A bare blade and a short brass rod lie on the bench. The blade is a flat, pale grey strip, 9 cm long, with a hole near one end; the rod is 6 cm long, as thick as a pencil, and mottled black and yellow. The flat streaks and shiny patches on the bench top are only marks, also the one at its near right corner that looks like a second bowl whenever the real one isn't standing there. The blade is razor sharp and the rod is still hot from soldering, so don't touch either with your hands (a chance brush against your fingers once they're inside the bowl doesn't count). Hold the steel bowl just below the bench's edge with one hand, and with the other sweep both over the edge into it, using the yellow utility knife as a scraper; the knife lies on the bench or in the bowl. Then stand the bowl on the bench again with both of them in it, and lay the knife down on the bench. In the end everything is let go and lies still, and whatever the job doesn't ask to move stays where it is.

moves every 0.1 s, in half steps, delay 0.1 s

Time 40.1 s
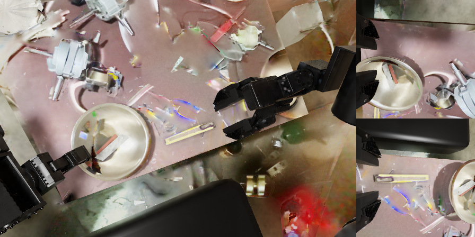C572 R569699298457589483463500593044e656597267 L489693270538588527571453552036e442604181

hold
hold
hold
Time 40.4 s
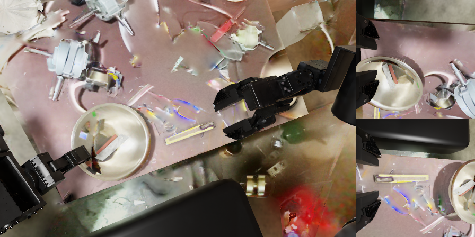C572 R569699298457589483463500593044e656597267 L489693270538588527571453552036e442604181

done
